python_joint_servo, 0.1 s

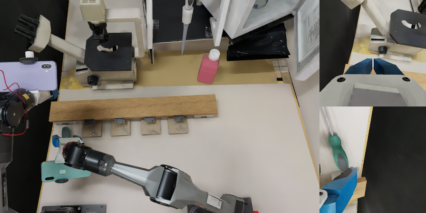R joints 70 135 -131 -12 56 26, 282 302 87, 33 48 -81, -17 88 45, 49. L joints 1 79 -91 1 64 127, 393 288 283, 67 -1 -74, 11 -99 12, 2. Camera 31 -43 973, 38 -2 -92, -4 -100 1
right.servo_j([1.223, 2.363, -2.287, -0.206, 0.985, 0.458])
right.gripper.move(0.049)
left.servo_j([0.018, 1.375, -1.582, 0.024, 1.118, 2.211])
left.gripper.move(0.002)

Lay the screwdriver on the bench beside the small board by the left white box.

right.servo_j([1.221, 2.367, -2.286, -0.216, 0.982, 0.468])
right.gripper.move(0.050)
left.gripper.move(0.003)
